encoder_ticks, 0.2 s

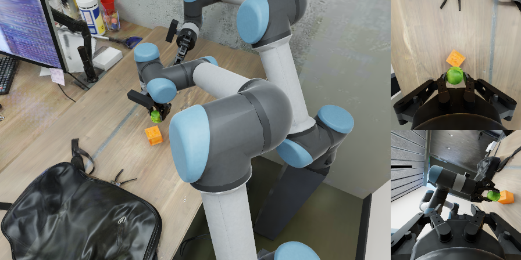R joints -210 -49 67 -18 -44 -110, 571 -216 284, -26 97 0, 32 8 -94, 77. L joints -220 -59 86 -117 -90 -126, 597 -73 120, 0 0 -100, 100 -7 0, 44. Camera 162 474 923, 27 -54 -80, -89 -45 1
-337,1489,2805,1848,1544,801,77,-455,1375,3029,718,1023,619,44

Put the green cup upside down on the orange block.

-337,1489,2805,1848,1544,801,77,-439,1378,3056,688,1023,636,4
